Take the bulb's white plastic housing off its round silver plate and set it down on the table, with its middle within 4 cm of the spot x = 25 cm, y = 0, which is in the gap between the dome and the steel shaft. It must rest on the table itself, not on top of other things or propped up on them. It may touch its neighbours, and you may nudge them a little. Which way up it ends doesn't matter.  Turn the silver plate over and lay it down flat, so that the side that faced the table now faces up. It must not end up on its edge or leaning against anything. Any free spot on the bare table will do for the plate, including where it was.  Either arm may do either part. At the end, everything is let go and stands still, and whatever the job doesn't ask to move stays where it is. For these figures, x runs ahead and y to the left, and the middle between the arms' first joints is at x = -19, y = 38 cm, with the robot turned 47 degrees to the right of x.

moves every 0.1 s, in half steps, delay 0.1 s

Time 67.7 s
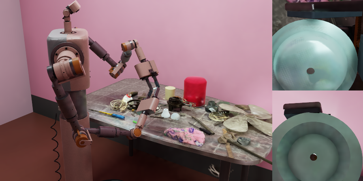C520 R528655694536440571440544567055e425685614 L528654691538582457426500433049e474644782

R500500500500500500494
R500500500500500500494
R500500500500500500494
R500500500500500500495
R500500500500500500495
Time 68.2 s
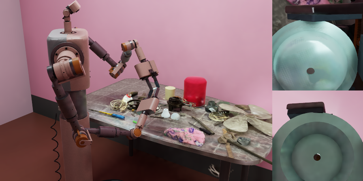C520 R528655694537440571440543568049e425685614 L528654691538582457426500433049e474644782

R500500500500500500507
hold
hold
hold
L500500500500500500521
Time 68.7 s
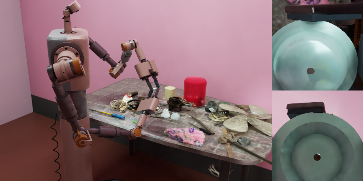C520 R528655694537440571440543568049e425685614 L528654691538582457426500433049e474644782

L500500500500500500521
L500500500500500500505
hold
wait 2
R500506500492500494500 L495490504
R501514502482500486500 L492482509
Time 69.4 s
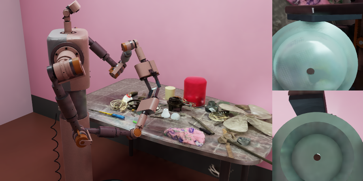C520 R528655694536440572441544567049e426685612 L528653691538582457426500433070e474643782

R503528500462500469500 L481464524
R502538499446500457500e559508413 L475450538
R505544496440500449500e564504404 L472452553e510476542
R503548497438500448500 L473460566e505480554
R505550496435500448500 L477476574
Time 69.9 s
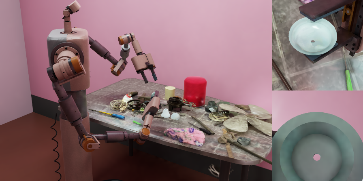C520 R528664694521465591463584540049e437686596 L522644700538582457426499433070e476640788

R505546496435500448500 L482488574
R505546496437500446500 L488496553
R505546496437500446500 L492500536
R506546495437500446500 L496500517
R505544496436500445500 L500500506
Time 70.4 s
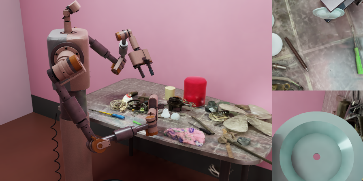C520 R529677694516515598509598484049e450682577 L519641713538582457426499433070e474640798

R505542496436500445500e544478475
R506544495437498443500e537482494
R505542496438498445500
R503542497437500446500
R504540499436500445500 Le504492507
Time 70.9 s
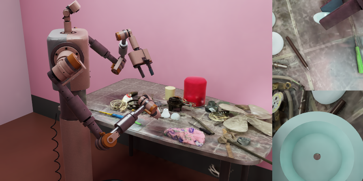C520 R531691692535556575549557434049e461677573 L519641714538582457426499433070e474641799

R501538502437498446500 Le504492507
R498550501450498459500
R498560504462498469500e482514537
R495558504481498485500e475516520
R497550503
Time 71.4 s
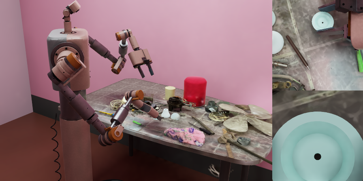C520 R532703692559566547562501421049e463677582 L519641714538582457426500433070e474640800

R497532500
R499518498
R500506500
hold
hold
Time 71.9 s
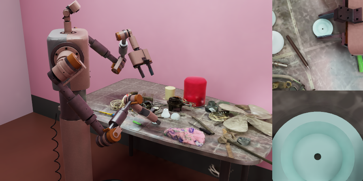C520 R532709693559566547562500421049e460679582 L519641714538582457426500433070e474640800

hold
R500500500500500500519
R500500500500500500519
R500500500500500500506
hold
hold
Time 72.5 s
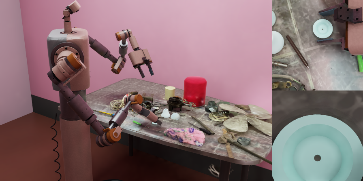C520 R532709693559566547562500421068e461678582 L519641714538582457426500433070e474640800

hold
R500494500
R500488500
R493452495
R486418491
R470400478
R453400462
R458426468e492504497
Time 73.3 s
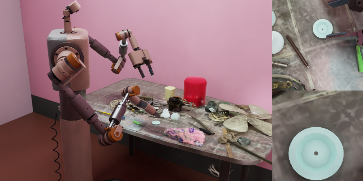C520 R527693689559567546562500421068e463677582 L519641714538582457426500433070e474640800

R473452478e490506504
R489478491
R496494498
hold
hold
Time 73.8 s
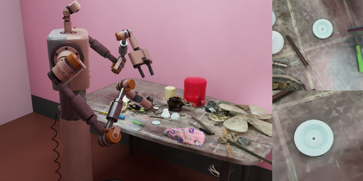C520 R522685684559566546562500421068e462677581 L519641714538582457426500433070e474640800

hold
hold
hold
hold
hold
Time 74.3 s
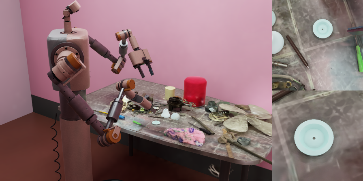C520 R522685684559566546562500421068e462677581 L519641714538582457426500433070e474640800

hold
hold
hold
hold
hold
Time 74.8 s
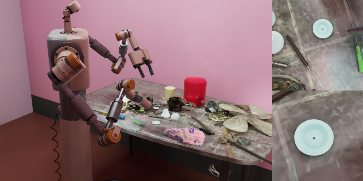C520 R522685684559566546562500421068e462677581 L519641714538582457426500433070e474640800

done
